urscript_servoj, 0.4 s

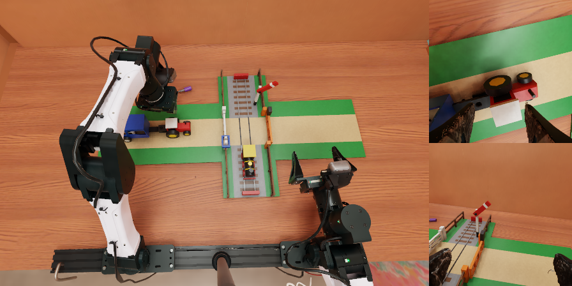R joints 7 2 0 -2 1 -2, 245 -226 183, 99 9 -5, 9 -99 5, 96. L joints -7 124 109 -72 9 4, 426 172 101, 3 -17 -99, -20 -97 16, 51. Camera 61 35 795, 34 -1 -94, -3 -100 0
servoj([0.1154, 0.0274, 0.0057, -0.0303, 0.0110, -0.0431]) # right
rq_move(1) # right
servoj([-0.1230, 2.1682, 1.9053, -1.2572, 0.1598, 0.0782]) # left
rq_move(120) # left

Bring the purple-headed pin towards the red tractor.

servoj([-0.0016, 2.4002, 2.1518, -1.1947, 0.5469, 0.8429]) # left
rq_move(117) # left
